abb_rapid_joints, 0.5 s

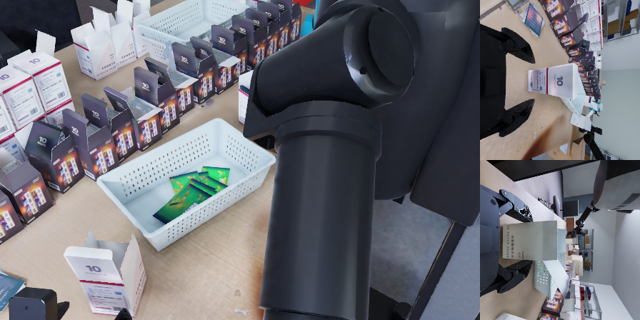R joints 20 -36 11 -71 -29 -46 78, 208 -181 68, 16 98 -14, 99 -16 1, 85. L joints 35 52 14 -78 32 -26 -66, 284 394 88, 43 -77 -47, -87 -48 0, 92. Camera -147 578 770, 44 -60 -67, -81 -59 0
T_ROB_R: MoveAbsJ [19.7,-35.5,10.8,-70.9,-29.4,-45.6,78.2], vmax, fine, tool0;
T_ROB_R: g_MoveTo 84.7;
T_ROB_L: MoveAbsJ [35.5,51.9,14.0,-78.1,31.7,-25.8,-65.5], vmax, fine, tool0;
T_ROB_L: g_MoveTo 92.4;

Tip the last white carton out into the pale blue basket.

T_ROB_R: MoveAbsJ [19.2,-35.1,10.9,-69.8,-29.5,-45.7,78.4], vmax, fine, tool0;
T_ROB_R: g_MoveTo 92.4;
